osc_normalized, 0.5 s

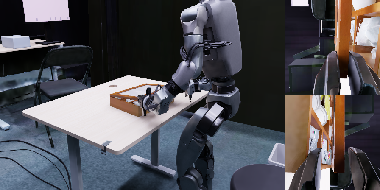R 198 -47 77, 79 60 -11, 14 0 99, 27. L 220 180 80, 91 -40 -13, -14 1 -99, 10. Camera -450 1014 470, 58 -75 -33, -79 -61 0

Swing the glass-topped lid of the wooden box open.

[0.003, 0.001, 0.000, 0.000, 0.000, 0.000, 1.00, 0.000, 0.000, 0.000, 0.000, 0.000, 0.000, 1.00]
